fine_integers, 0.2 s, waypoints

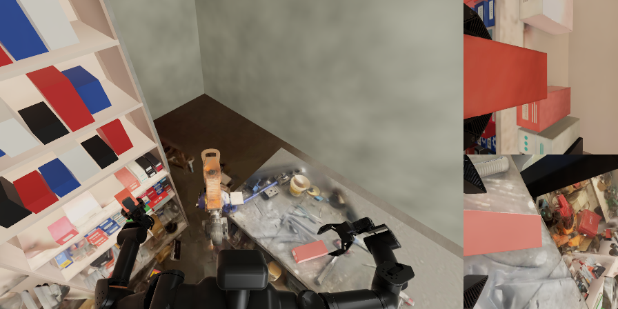R 310 -435 90, -23 68 -70, 95 31 -1, 98. L 477 663 52, 56 67 -49, 78 -63 2, 81. Camera -62 17 1206, 65 4 -76, 7 -100 1
31045,-43472,9045,-14314,-19558,-5897,9838,47681,66315,5197,-21610,-10431,-12779,8083

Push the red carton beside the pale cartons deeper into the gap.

30765,-43902,8729,-14293,-19642,-5872,9790,47380,67377,5568,-21250,-10514,-12719,4026
